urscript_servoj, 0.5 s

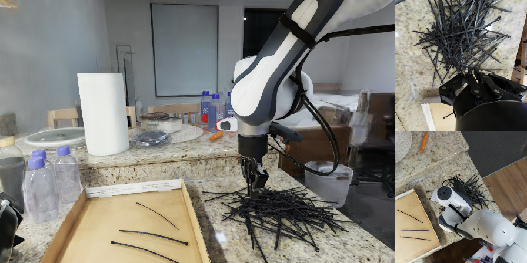R joints 4 -3 2 -146 -4 143 -64, 448 32 82, -2 -5 -100, -96 28 0, 14. Camera 1 412 399, 87 -42 -25, -44 -90 -1
servoj([0.0627, -0.0592, 0.0268, -2.5424, -0.0751, 2.4965, -1.1160])
rq_move(214)

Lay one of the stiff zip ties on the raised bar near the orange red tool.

servoj([-0.0039, -0.1006, -0.0968, -2.5985, -0.0321, 2.5308, -1.5192])
rq_move(215)
